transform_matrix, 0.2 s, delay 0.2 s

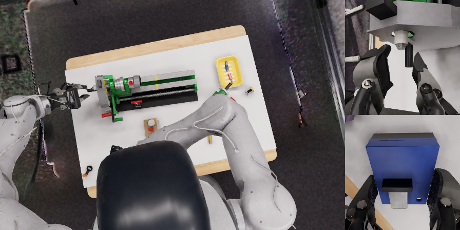R 209 65 20, 6 15 -99, 92 -39 0, 66. L 486 217 140, 26 -81 -53, -88 3 -48, 25. Camera 155 -49 1361, 14 -3 -99, -20 -98 0
right matrix: 0.382 0.923 0.056 0.209 0.911 -0.386 0.146 0.065 0.157 -0.005 -0.988 0.020; gripper: 0.066
left matrix: -0.400 -0.879 0.259 0.486 -0.587 0.028 -0.809 0.217 0.704 -0.475 -0.527 0.140; gripper: 0.025

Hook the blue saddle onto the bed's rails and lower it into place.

right matrix: 0.381 0.923 0.057 0.210 0.911 -0.385 0.145 0.065 0.156 -0.003 -0.988 0.027; gripper: 0.025
left matrix: -0.400 -0.879 0.261 0.485 -0.587 0.027 -0.809 0.217 0.704 -0.477 -0.526 0.140
